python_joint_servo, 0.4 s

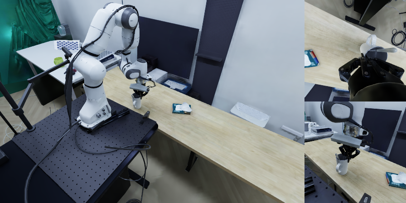R joints -12 37 8 -147 25 182 -49, 383 -44 117, -3 6 -100, -31 95 7, 6. Camera -485 -738 996, 64 42 -64, 55 -84 0
arm.servo_j([-0.211, 0.637, 0.136, -2.566, 0.429, 3.180, -0.852])
arm.gripper.move(0.006)

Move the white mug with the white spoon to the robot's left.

arm.servo_j([-0.088, 0.413, 0.045, -2.652, 0.429, 3.038, -0.796])
arm.gripper.move(0.000)
